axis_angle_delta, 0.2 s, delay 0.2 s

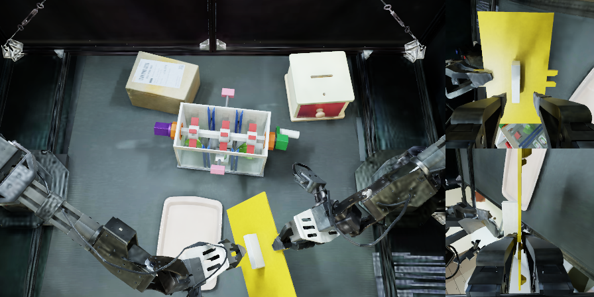R -168 -142 190, -18 68 -71, 18 -69 -70, 4. L -187 -52 197, 20 -67 -71, -19 69 -70, 35. Camera -308 -24 1066, 37 0 -93, 0 -100 0

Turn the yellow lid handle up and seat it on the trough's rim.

right position: 0.0 0.2 0.2; rotation: 0.40 -0.39 0.83 0.9; gripper: 0.0
left position: -0.1 -1.1 0.0; rotation: -0.85 0.51 -0.14 0.8; gripper: 3.5
